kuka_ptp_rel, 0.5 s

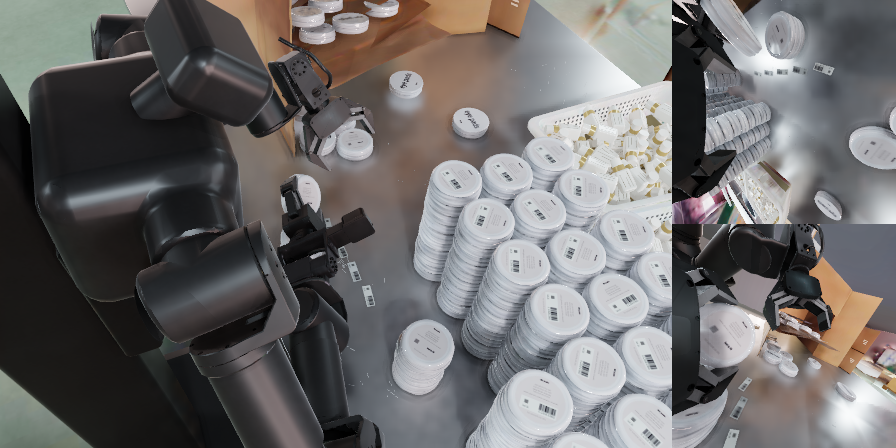R joints -16 -40 76 -122 -84 -1 -7, 213 137 160, 27 95 -17, 39 -27 -88, 90. L joints 11 31 -10 -151 134 -51 83, 329 162 202, 41 -49 -77, 91 27 31, 106. Camera 16 -551 1016, 22 56 -80, 93 -35 1

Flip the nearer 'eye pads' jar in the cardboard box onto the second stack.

R: PTP_REL {A1 -7.32, A2 5.40, A3 7.68, A4 -3.56, A5 26.11, A6 23.77, A7 -26.04}
R: GRIP(53.3)
L: GRIP(106.6)
